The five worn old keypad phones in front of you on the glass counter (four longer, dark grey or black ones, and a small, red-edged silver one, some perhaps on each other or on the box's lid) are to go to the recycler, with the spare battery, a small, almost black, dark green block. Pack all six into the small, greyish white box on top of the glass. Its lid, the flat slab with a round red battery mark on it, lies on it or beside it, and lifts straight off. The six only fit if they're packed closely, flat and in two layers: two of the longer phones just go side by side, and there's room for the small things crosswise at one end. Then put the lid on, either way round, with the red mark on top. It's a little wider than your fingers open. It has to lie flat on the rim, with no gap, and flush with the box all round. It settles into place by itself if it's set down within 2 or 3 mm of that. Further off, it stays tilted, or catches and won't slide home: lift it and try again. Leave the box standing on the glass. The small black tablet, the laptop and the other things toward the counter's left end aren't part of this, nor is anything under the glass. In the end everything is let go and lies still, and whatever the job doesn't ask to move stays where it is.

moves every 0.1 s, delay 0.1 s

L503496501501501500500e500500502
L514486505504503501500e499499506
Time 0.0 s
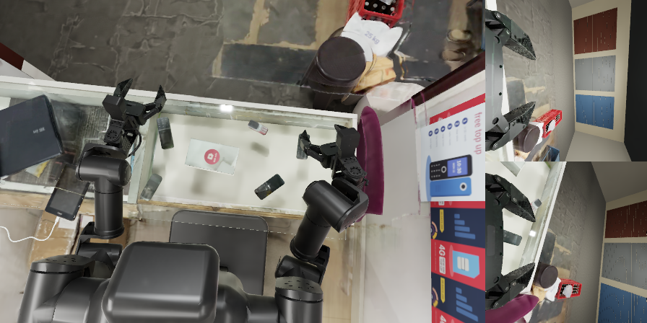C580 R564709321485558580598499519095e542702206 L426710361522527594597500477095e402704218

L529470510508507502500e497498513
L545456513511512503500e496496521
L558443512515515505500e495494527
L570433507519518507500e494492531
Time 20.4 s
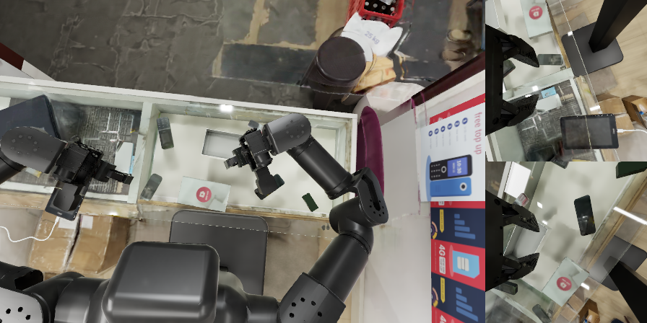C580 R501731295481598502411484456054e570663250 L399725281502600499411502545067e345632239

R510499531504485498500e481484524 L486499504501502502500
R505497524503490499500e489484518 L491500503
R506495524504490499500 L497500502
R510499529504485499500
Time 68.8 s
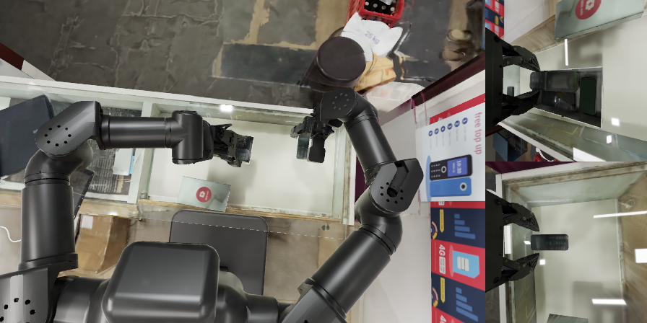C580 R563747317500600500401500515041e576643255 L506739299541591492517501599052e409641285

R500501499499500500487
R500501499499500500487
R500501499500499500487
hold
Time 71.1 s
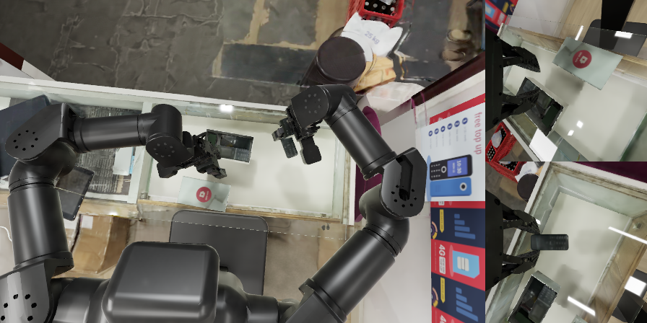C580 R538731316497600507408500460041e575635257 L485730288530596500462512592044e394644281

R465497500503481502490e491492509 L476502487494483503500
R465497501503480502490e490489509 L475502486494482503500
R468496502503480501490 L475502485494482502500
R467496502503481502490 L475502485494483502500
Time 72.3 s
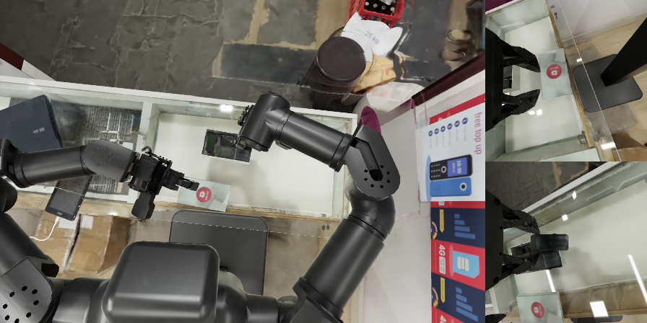C580 R502731315482598506462498408041e564629265 L458731272528596496411527538044e362647262

R483497501501490502490 L488506490496491499500
R487498501501492501490 L490507492497493500500
R488497502501494501490 L493506493498495500500
R490497502501495501490 L494505495498496499500
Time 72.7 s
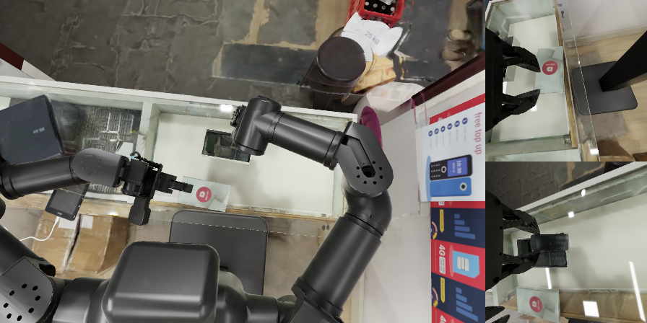C580 R497731314480598504474498403041e561628266 L454733269529595495408530525044e357647255

R492497502501496501490 L495504496498496499500
R493497502501496500490 L495505497499496500500
R493497502501496500490 L497506496
R493497502501497501490 L497506496498498500500
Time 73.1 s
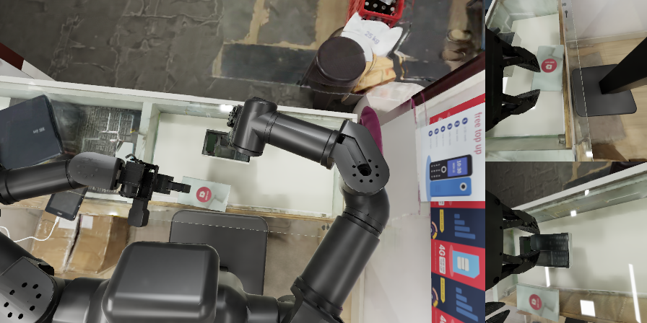C580 R494731314479598503480498402041e560628267 L452735268531595495407531520044e355647253

R495497502 L497504497
R497497502 L498502499
R498498502
R498498502
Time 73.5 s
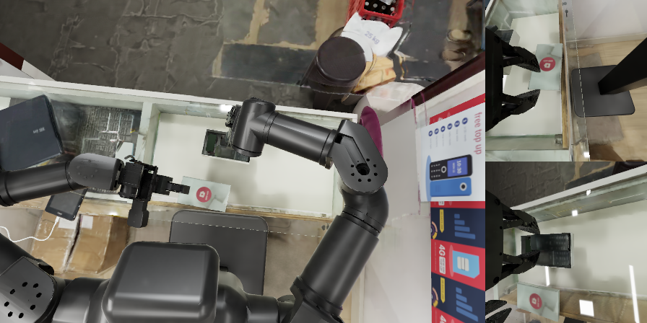C580 R493731314479598502481498402041e559627267 L451736268531595494407531518044e354647252

R498497502
R498498502
R499498502
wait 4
R499502500500499500490
R498503501
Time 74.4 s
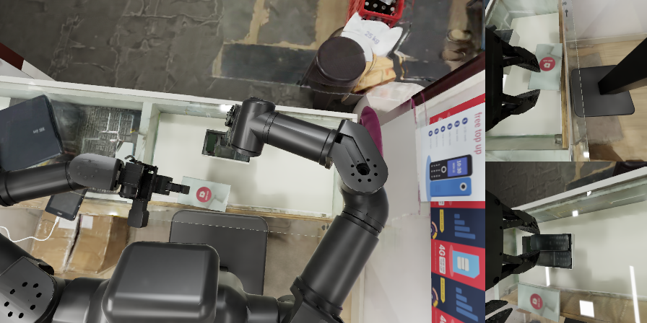C580 R492731315478598503482499402041e559628268 L451736268531595494407531518044e354647252

R498509499500499500490
R498513499
R499513498
R500510498
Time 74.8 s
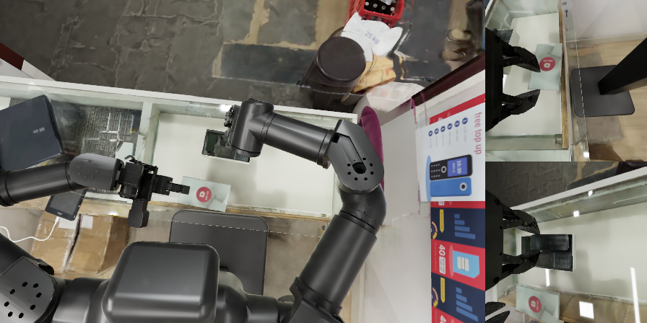C580 R491734315478597503483500401041e558629268 L451736268531595494407531518044e354647252

R500509498
R500509499
R500509499
R501507499
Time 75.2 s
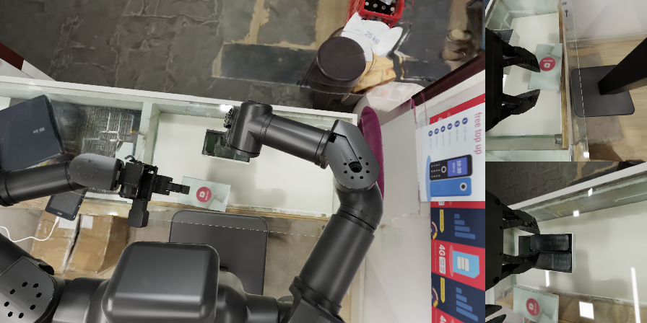C580 R491736315478597503483500401041e558631268 L451736268531595494407531518044e354647252

R501506499
R501506499
R501505498500499500514
R501503498500499500511
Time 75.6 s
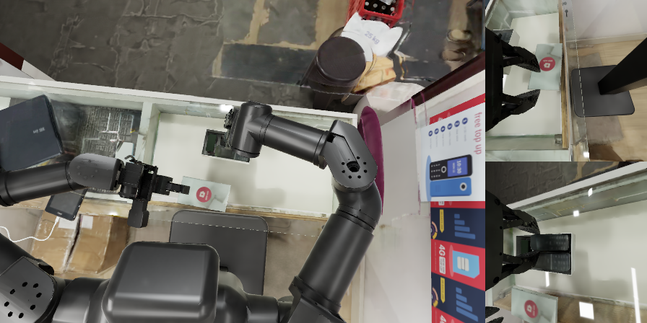C580 R491738315478597503483500401042e557631268 L451736268531595494407531518044e354647252

R501501498500500500509
R501502499
R501502499
hold
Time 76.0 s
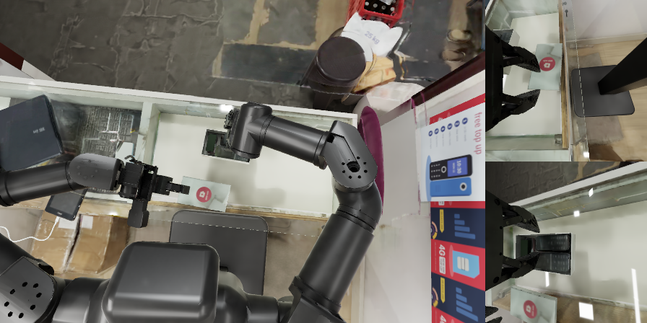C580 R491738315478597504484500401051e558631268 L451736268531595494407531518044e354647252

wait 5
R500495499 L500499500
R500491498500501500500 L500498500
R500484495499505500495 L500498501
R499480492499509499495 L500498502
R498481488498513499493 L499500502501499500500
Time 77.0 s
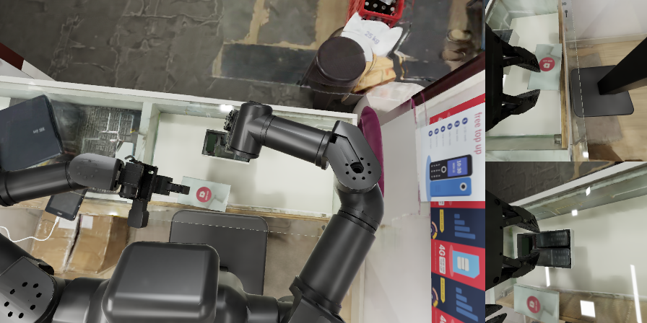C580 R491735312479598503478498402049e558631268 L451736267531595494407531518044e354647252

R496484483497515500500 L499501502
R497492480496517500500
R497497478496517500500
R497500478495518500500
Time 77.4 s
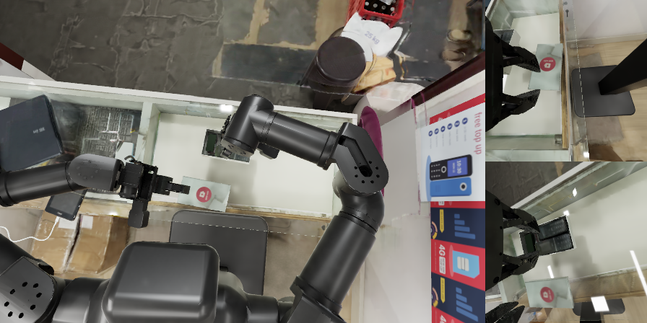C580 R491730304482598503454494411044e560633267 L451736268531595495407531518044e354647252

R498501478495519501500
R499501479495519501500e511504494
R500501478495519501500e513501493
R502501479496518500500
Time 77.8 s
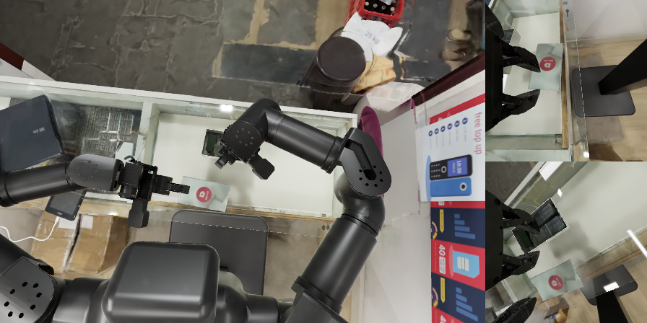C580 R489730295481598501435488425044e563637265 L451736268531595495407531517044e354647252

R502501478496518500500
R501501477495518501500
R500501476495518502500
R501502477496519502500
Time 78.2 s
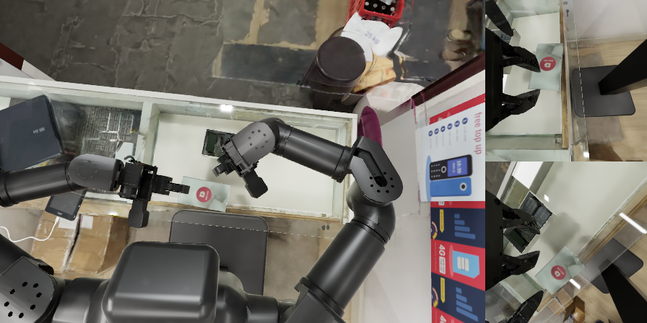C580 R489730285480598500416483449044e571639259 L451736268531595495407531517044e354647252

R501502475496519502500
R500501474495518503500
R500501474495518503500
R500501475496519503500
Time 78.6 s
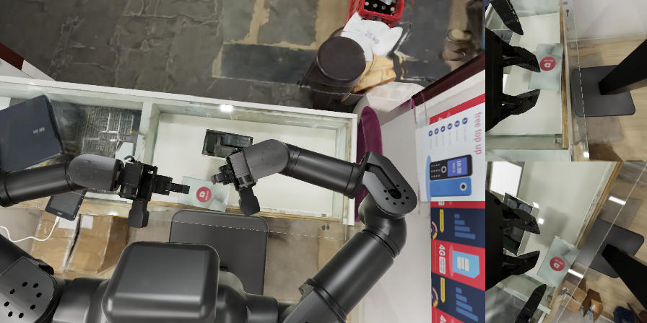C580 R489730277477597500407478471044e578642253 L451736268531595495407531517044e354647252

R499500475497519504500
R499502475497518504500
R499504478497516503500
R500504483497511502500
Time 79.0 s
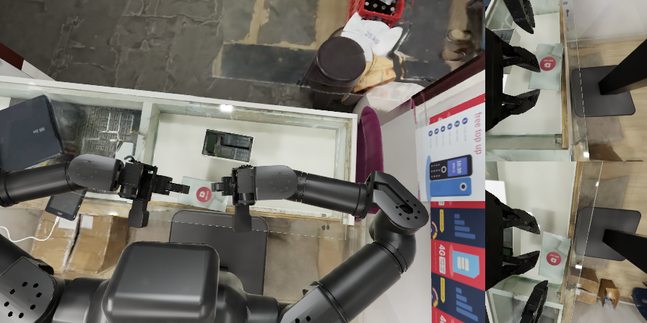C580 R488730268473596503404473497044e585646244 L451736268531595495407531517044e354647252

R500506487498508502500
R500507491499508502500e505510487
R500506490499507502500
R500505492499505501500
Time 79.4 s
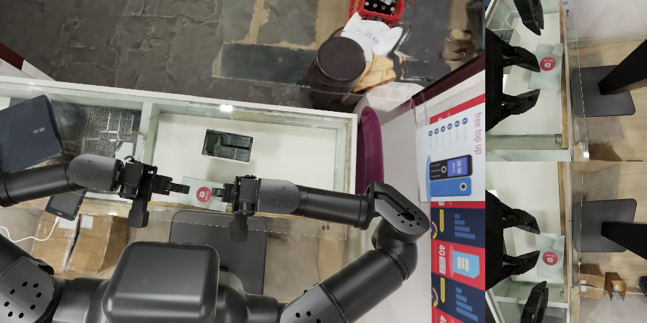C580 R488733263471595505405470511044e588649239 L451736268531595495407531517044e354647252

R500504495499504501500
R500504496499503501500
R500505497500503501500
R500506497500503500500
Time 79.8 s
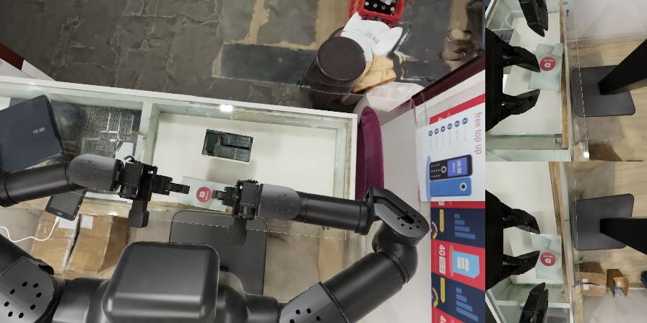C580 R488734262470595505406469515044e588651237 L451736268531595495407531517044e354647252

R500504496
R499502498
hold
hold
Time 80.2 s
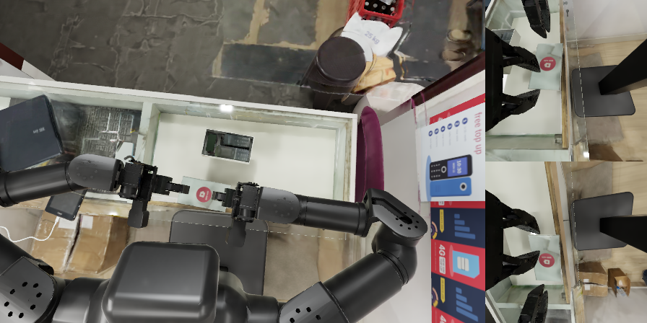C580 R488735260470595505406470517044e588652236 L451736268531595495407531517044e354647252

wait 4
R500501501500501501500 L500501500
R500502501 L500502500
R500504500 L499505500500501500500
R499507500500502500500 L499507500
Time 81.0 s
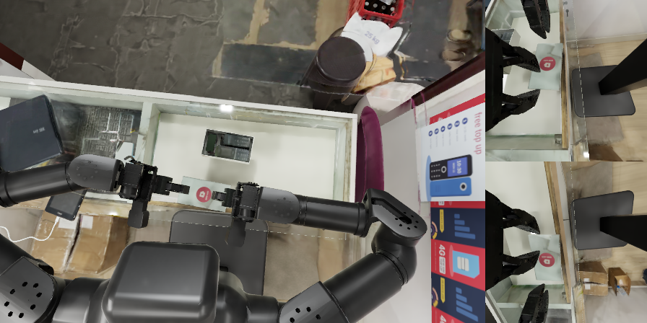C580 R488736261470595506407469518044e588652236 L451736268531595495407531517044e354647252

R498511500 L499511498500502501500
R497514499 L500515497
R498515499 L501515498
R498513499 L501514498
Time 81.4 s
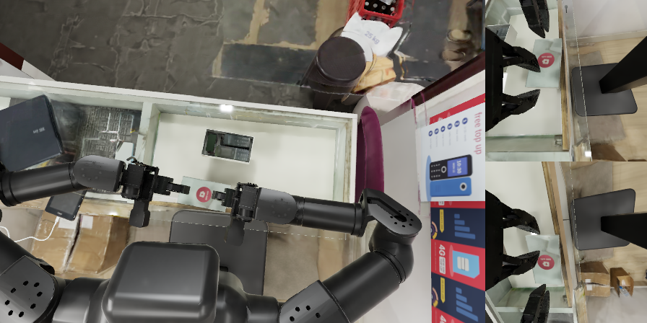C580 R487741261470595507407469519044e587654236 L450742268530595495407530519044e355649252

R499510499 L501510499
R498507500 L502508498
R497506500 L503506499
R496504500 L503504499
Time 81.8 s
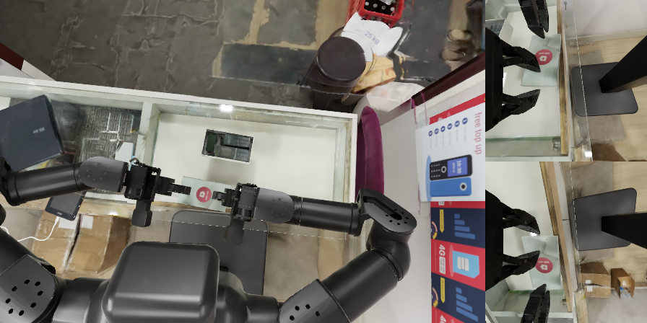C580 R487744261470595506407469519044e586656237 L451745268530595495407530519044e356650253

R496502500 L504502499
R495501501 L506502499
R494500501 L506501499
R494500501 L505501499
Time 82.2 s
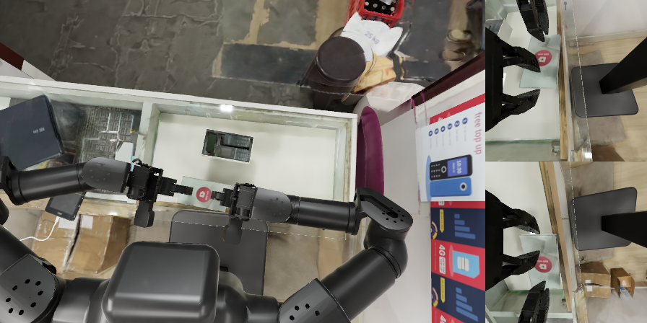C580 R485745261470595506407469519044e585657238 L452746267530595495407530519044e357651254

R495499501 L504500499
R495499501 L504500498
R496499501 L504500498
R496498500 L504499498
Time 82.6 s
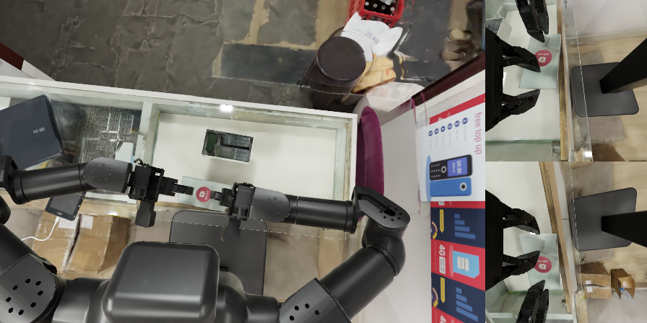C580 R485746261471595506407470520044e584657238 L452746267529596495406530519044e357651254

R496498500 L504499498
R496498500 L504499498
R496498500 L504499498
R496498500 L504499498
R497498500 L503499498
R497498500 L503499498
R497498500 L503499498
R497498500 L503499498
R497498500 L503499498
R497498500 L503499498
R497498500 L503499498
R497495501 L504495499
R497491502 L504492500
R500481508 L506482506
R503472515 L509473513
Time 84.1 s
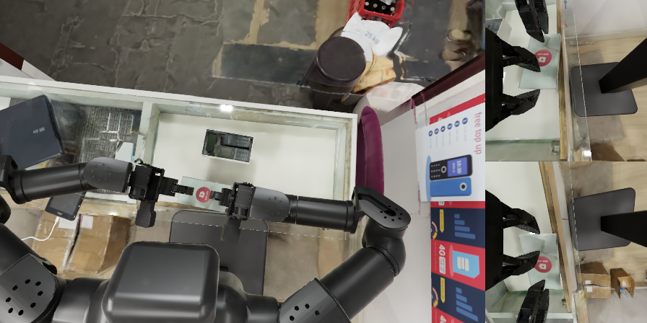C580 R485743261471595505407470520045e585656239 L453744267529596494406529518045e358650255

R507468527 L513468525
R511468534 L516468532
R513475539503500501500 L518475537
R514483540 L519483537501499498500
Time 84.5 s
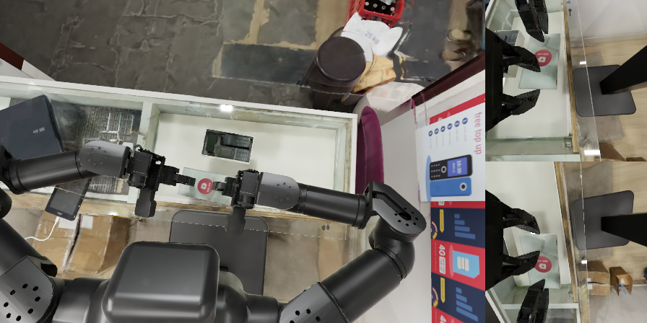C580 R489734270470595505407470519045e587650239 L456734276529596494406529518045e360648259

R511489533 L516489530
R510493533 L515492530
R511496534501499501500 L516495532
R512497535 L517496533
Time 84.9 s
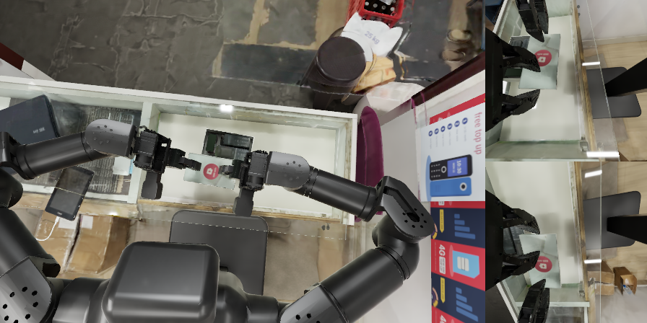C580 R495731284470595506407469518045e587646242 L462732290530595494406530517045e368646267

R512497535 L517496533
R511497535 L517496533
R510497532501499500500 L515496531501499500500
R505497521 L511496520
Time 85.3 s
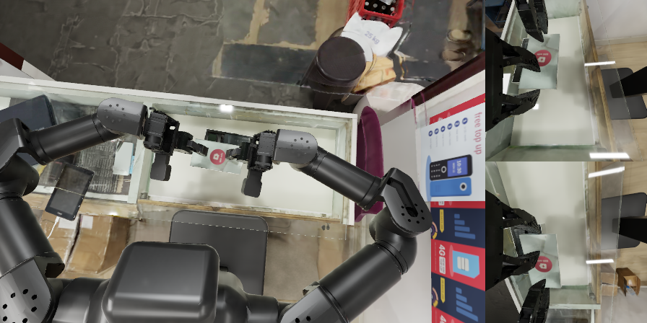C580 R500731297470595506406469517045e584644245 L467731302529595495406530517045e376646273

R504497517 L509497516
R503497515e495503505 L509497515
R504497516e495503505 L509496515
R502498512 L508497512
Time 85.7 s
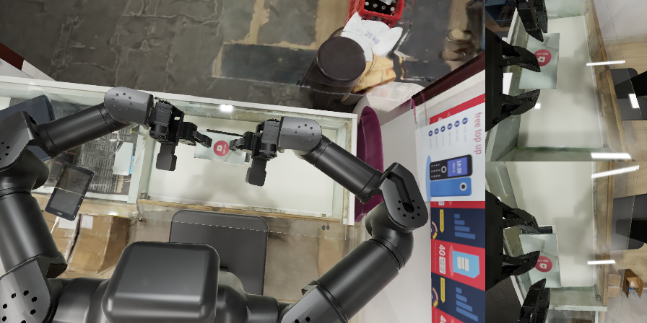C580 R502730303470595506406469517045e582644248 L469731308529596495406529517045e381646276

R501499509 L507497509
R500498508 L506497507
R500497507 L505497506
R500497507 L505497506
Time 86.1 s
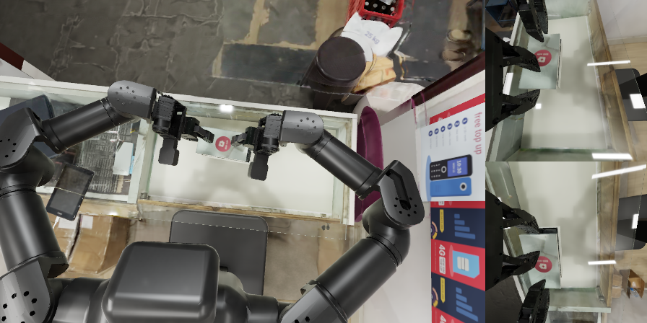C580 R504731306470595506406470517045e581644249 L471731311529596495406529517045e384646277

R500497507 L505497506
R500498507 L505497506
R499498504 L504497504
R498497502 L504498501
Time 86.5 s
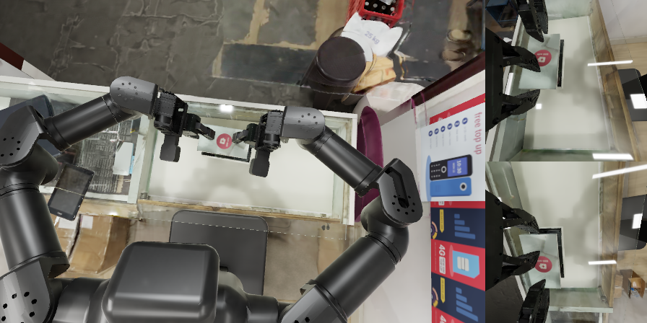C580 R504730308470595506406469517045e580644250 L472731313529596495406529517045e386645278

R498497501 L503498500
R498498500 L503498500
R498498500 L503497500
R498498500 L503497499
R498498500 L503498499
R498498500 L502498499
R498498500 L502498499
R498498500 L502498499
R498499500 L502499499
R498499500 L502499499
R498499500 L502499499
R498499500 L502499499
R499499498 L503499498
R500500497 L504500497
R502502495 L506502494
R503504493 L507504493
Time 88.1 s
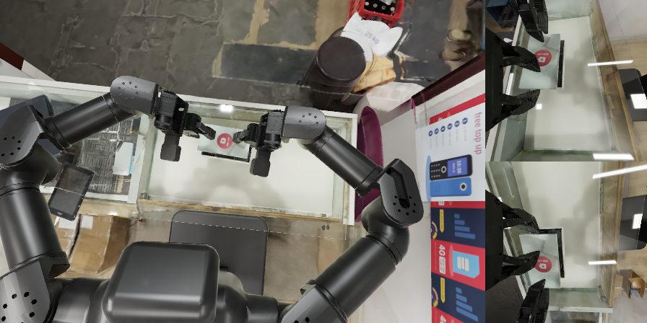C580 R505730308470595506406469517045e581644250 L472731313529596495406530517045e386645278

R503506493 L507506492
R503508494 L507507493
R501506495 L505506494
R500506496 L504506496
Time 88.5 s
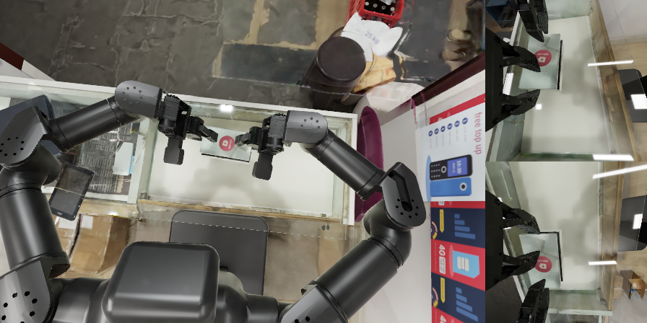C580 R507733306470595506406469517045e582645248 L474733311529596495406529517045e387647278

R499507497 L504506497
R499507498 L503506498
R499506498 L503505498
R499505499 L503505499
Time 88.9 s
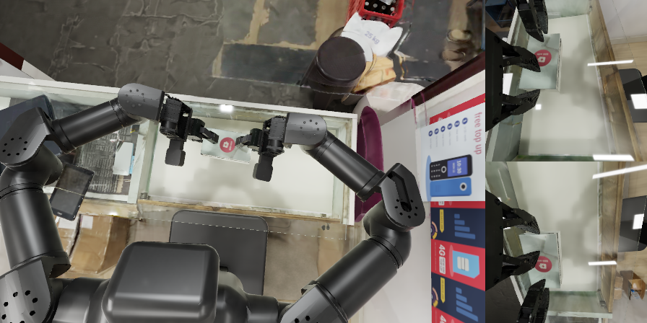C580 R507734306470595507406469517045e582645247 L474735311529596495406529517045e387647278

R498504499 L503504499
R498503499 L502502499
R498502499 L502501499
R498502499 L502501499
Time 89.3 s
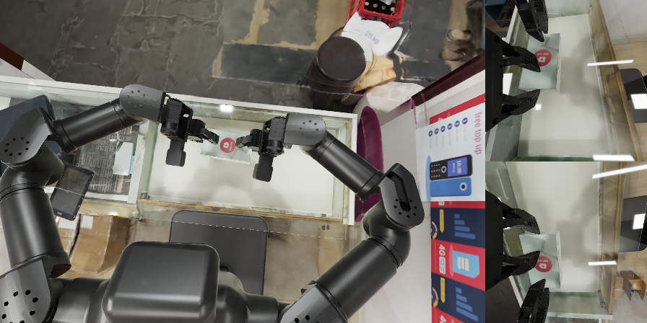C580 R507736306470595506406469517045e582646248 L474736311529596495406529517045e388648278

R498501500 L502500499
R498501500 L502500499
R498501499 L502500499
R498501499 L502500499
R498500499 L502500499
R498500499 L502500499
R498501499 L502500499
R498501499 L502500499
R498500499 L502500499
R498500499 L502500499
R498500499 L502500499
R498500499500500501529 L502500499500500499529
R498500499500500501529 L502500499500500499529
R500501500499500500522 L500501500500500500522
R504503500499501498509 L496502503500499501509
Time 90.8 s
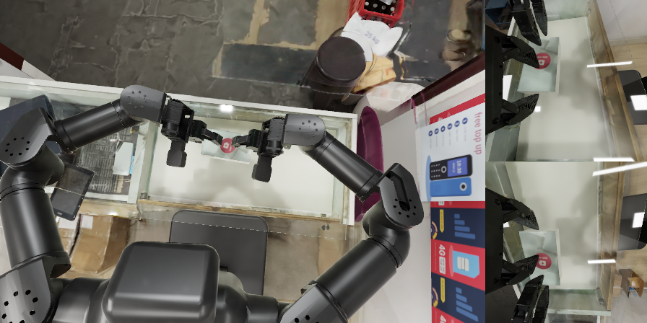C580 R505735305468595506407467517068e582646248 L476736310531595495407531518069e388648278

R504503500 L497502502
R502501500 L498501501
R502501500
R502501500
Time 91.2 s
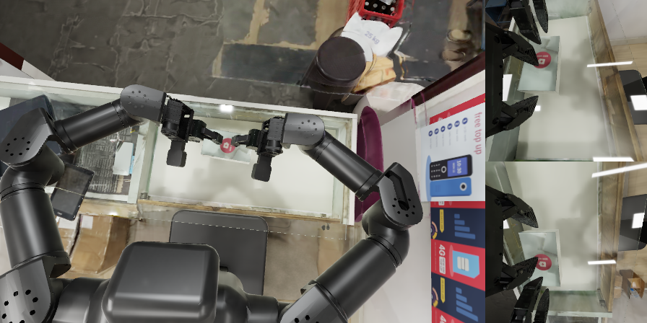C580 R506736305469595506407469517073e582646248 L475736310530595495406531517073e388648278

R502499500 L498498501
R503496500 L497496501
R504489500 L496490501
R505484500 L495484502
R510477500 L490477503
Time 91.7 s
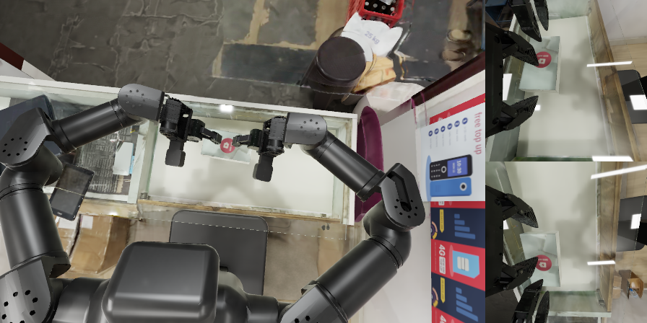C580 R507733305470595505406469518073e583644247 L474734310530595494406530517073e386646278

R514474500501500499500 L486473504501500501500
R522472501501500497500 L479472505502500503500
R526472500500500496500 L475472505502501504500
R528475500500501495500 L473476505501500504500
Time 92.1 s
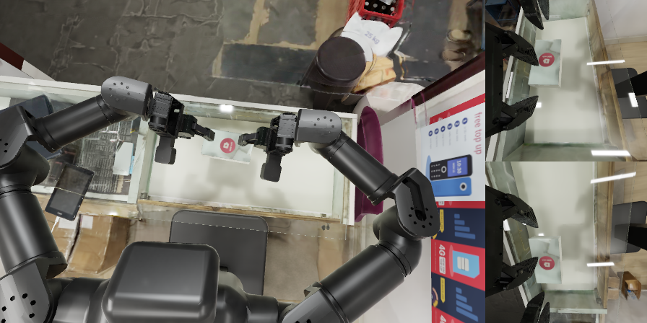C580 R515723304473596504405473517073e586640244 L466723311526596495405527517073e381641277

R527479500500501495500 L474480505501500504500
R519485500 L480487503501500503500
R513490501500500498500 L486491503
R506495501 L493496501
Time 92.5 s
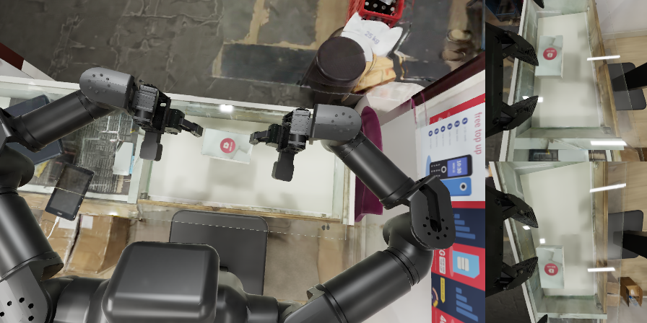C580 R523717303478597504404478518073e589636242 L459717312523597496404523517073e377638275

R502498501 L497499500
hold
hold
hold
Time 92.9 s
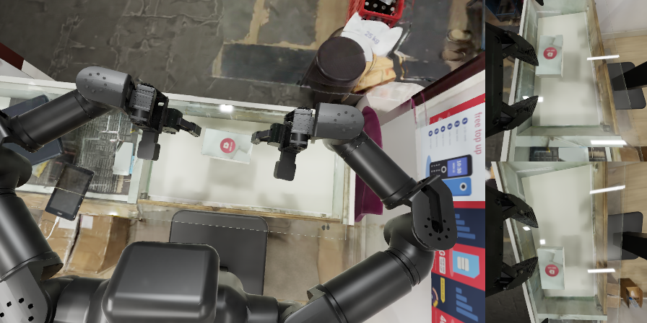C580 R524717303478598504404478518073e589636241 L458717312523597496404523517073e377637275

hold
hold
hold
hold
